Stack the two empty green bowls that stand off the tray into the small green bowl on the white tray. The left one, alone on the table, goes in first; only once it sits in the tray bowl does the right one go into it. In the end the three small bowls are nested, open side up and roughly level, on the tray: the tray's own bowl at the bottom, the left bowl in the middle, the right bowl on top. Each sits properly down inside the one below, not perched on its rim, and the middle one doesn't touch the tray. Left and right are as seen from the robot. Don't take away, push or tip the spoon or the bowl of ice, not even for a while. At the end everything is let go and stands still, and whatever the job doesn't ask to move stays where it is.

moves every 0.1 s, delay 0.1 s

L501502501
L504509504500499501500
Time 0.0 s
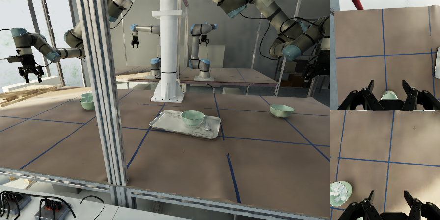C521 R286562530505600495401506511088 L676552444498600498403499526087

L508519510500498502500
L513531517500497503500
L518542526499495504500
L524552535499494505500
L528559546500493506500
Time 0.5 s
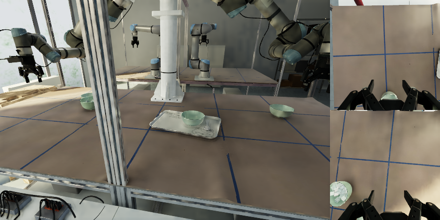C521 R286562530505600495401506511088 L679560448496600498403496523087

L532563557500492507500
L535564567501492507500
L537562577501491508500
L537558585502491508500
L537551591502491508500
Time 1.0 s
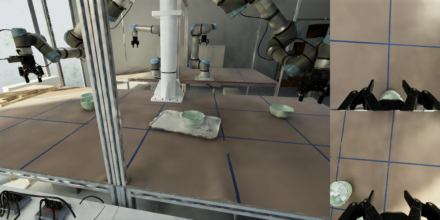C521 R286562530505600495401506511088 L689579467489599497402489515087

L536544595503492508500
L534536594503492508500
L531528590504493507500
L527520581504494506500
L522514568503495505500
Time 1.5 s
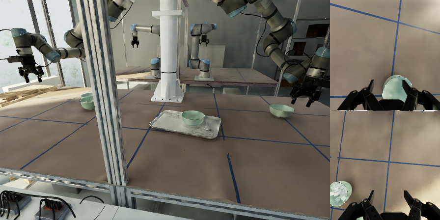C521 R286562530505600495401506511088 L700591494481598499402481506087

L516509551502497504500
L511505533501498503500
L506503519
L503501510
L502501505
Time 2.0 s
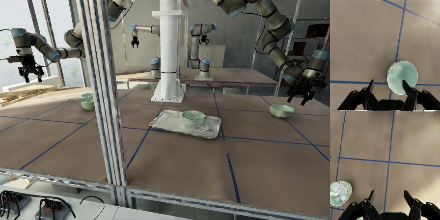C521 R286562530505600495401506511088 L704593506477597500403477503087

L501500503
hold
hold
hold
hold
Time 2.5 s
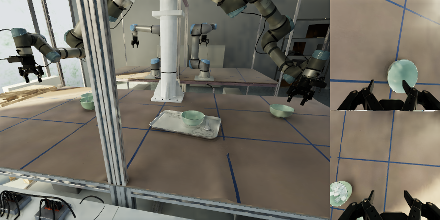C521 R286562530505600495401506511088 L704593507477597500403477503087

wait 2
L498506501500500500460
L497512502500500500460
L496514502500500499460
L495517501
L494519501500500500462
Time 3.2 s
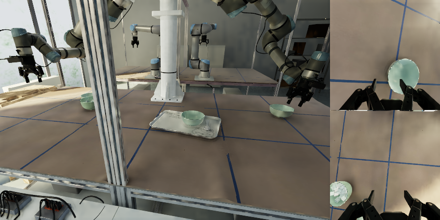C521 R286562530505600495401506511088 L703595507477597501403477503067

L495518500500500500477
L496515500500500500489
L496512499500500500489
L497508499500500500462
L498505499500500500464
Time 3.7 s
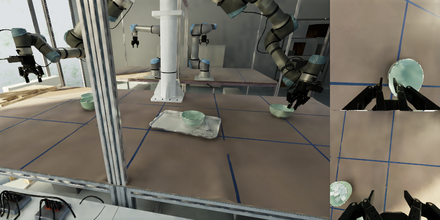C521 R286562530505600495401506511088 L702600508478597501403478503036

L499503498500500500464
L499501498500500500464
L499500498500500500477
L499500499500500500492
hold
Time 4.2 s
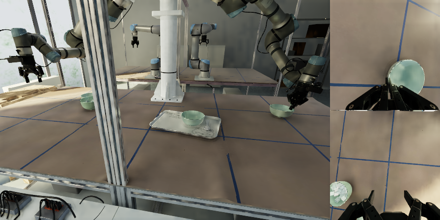C521 R286562530505600495401506511088 L702601508477597501403477503004

hold
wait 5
L500488500
L500476500
L494456499
L490441500
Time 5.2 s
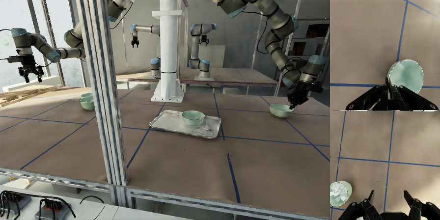C521 R286562530505600495401506511088 L702598507478597501403478503004

L474436497
L460435495
L447439493
L438442491
L440449491
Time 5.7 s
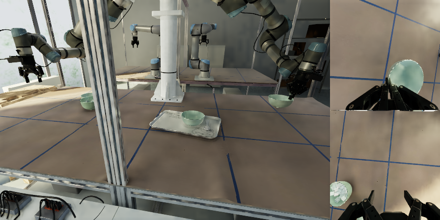C521 R286562530505600495401506511088 L691579505478597501403478503004

L443455492
L459468495
L473480497
L485489499
L493494500
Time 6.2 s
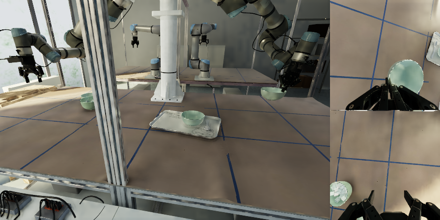C521 R286562530505600495401506511088 L678569503478597501403478503004

L497497501
L499498501
hold
hold
hold
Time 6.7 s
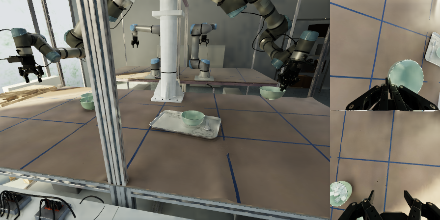C521 R286562530505600495401506511088 L677568503478597501403478503004

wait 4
L495501494
L480504480500500498496
L456509460500500497496
L423515439500499495496
L386521425500499494496
L401519438500499495496
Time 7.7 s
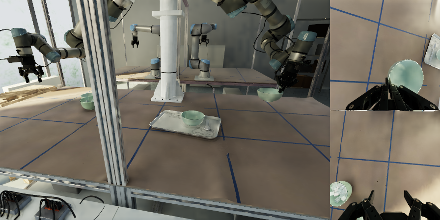C521 R286562530505600495401506511088 L668570495480598501402480502004

L371522439500498496496
L401517458
L367520460499498499496
L396515473
L361517478499497501496
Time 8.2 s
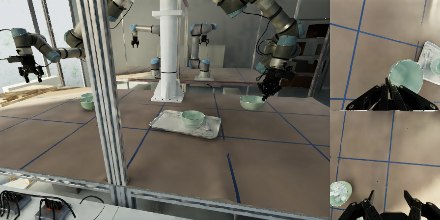C521 R286562530505600495401506511088 L630576477484599500401484501004

L391513486
L359514494500497502496
L391510499
L367509508500497503496
L399506509500498503496
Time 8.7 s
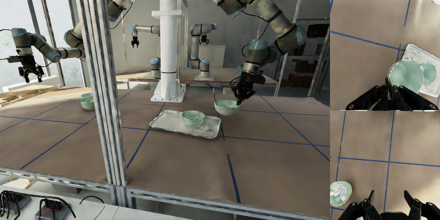C521 R286562530505600495401506511088 L597580474482598499402482498004

L385504518500497504496
L387502523500497504496
L401501523500497504496
L428500518500497503496
L455500512
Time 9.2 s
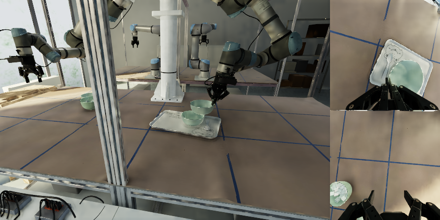C521 R286562530505600495401506511088 L565581479479598499402479496004

L475500507
L487500504
L493500502
L497500501
hold
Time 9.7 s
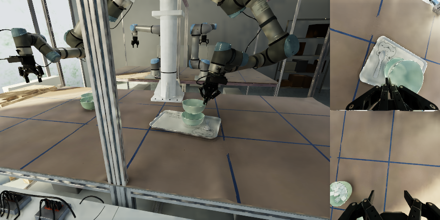C521 R286562530505600495401506511088 L556581481477597498403477494004

hold
hold
hold
hold
hold
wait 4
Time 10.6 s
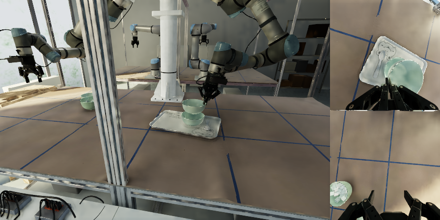C521 R286562530505600495401506511088 L556581481478597498403478494004

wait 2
L498506500
L498512499
L498515499
L498519499
L498521500
L498523500
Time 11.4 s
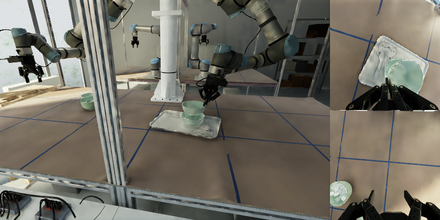C521 R286562530505600495401506511088 L556584481477597498403477494004

L498524500
L498525501
L498525501
L498521501
L498517501
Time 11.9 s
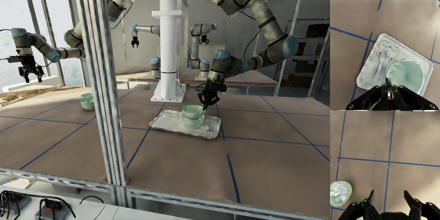C521 R286562530505600495401506511088 L556592481477597498403477494004

L499512501500501500525
L499508501500501500525
L499505501500501500525
L499503501500500500525
L499502501500500500514
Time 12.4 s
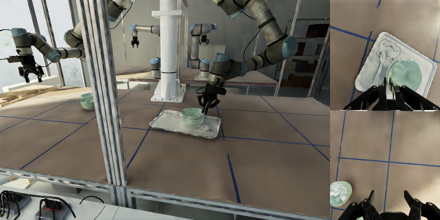C521 R286562530505600495401506511088 L556594481477597498403477494029

hold
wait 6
L503486500
L507473500
L523457501500500500540
L540446502500500500540
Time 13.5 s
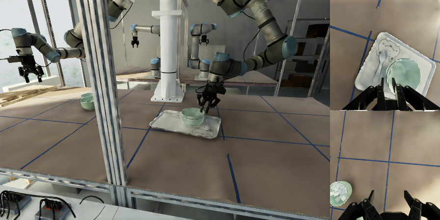C521 R286562530505600495401506511088 L556591481477597498403477494029

L555441503500500500540
L565440504500500500540
L553454503500500500540
L556454504500500500530
L558454504500500500518
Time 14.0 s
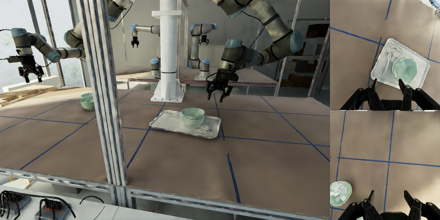C521 R286562530505600495401506511088 L570576482477597498403477494070

L559454504500500500518
L559454504500500500508
L544466503
L529477503
L517487502
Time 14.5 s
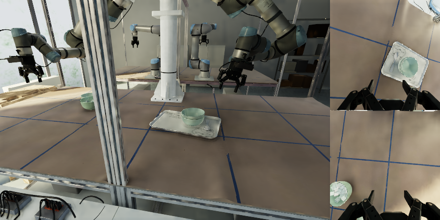C521 R286562530505600495401506511088 L588563482477597498403477495088

L509493501
L505496501
L503498500
hold
hold
